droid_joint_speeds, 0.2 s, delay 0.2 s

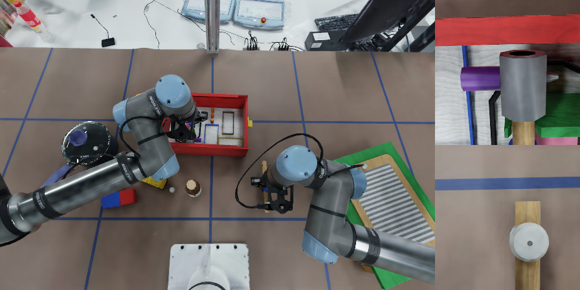R joints 23 -72 110 -87 105 -105, 314 -204 47, 0 0 -100, 3 100 0, 23. L joints -35 -137 -80 -102 -101 117, 563 69 82, 26 -4 -96, 8 100 -2, 32. Camera 188 -20 788, 36 -1 -93, 0 -100 1

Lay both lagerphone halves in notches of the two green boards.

[0.00, 0.00, 0.00, 0.00, 0.00, 0.00, 1.00, -0.04, -0.01, -0.11, 0.13, -0.03, 0.03, 0.63]
